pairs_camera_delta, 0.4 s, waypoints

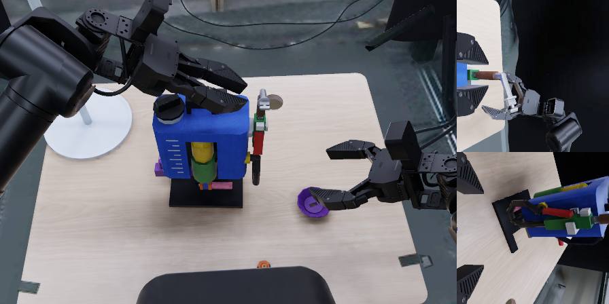R 174 41 892, -76 1 66, 44 -74 51, 94. L 15 -96 764, 87 27 41, -2 85 -53, 29. Camera 906, 0 -54 -84

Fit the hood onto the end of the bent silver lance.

R: position x=+38 y=+64 z=+42 rotation rx=-4.3 ry=+15.8 rz=+4.8 grip=+1 | L: position x=+0 y=+0 z=-1 grip=+1
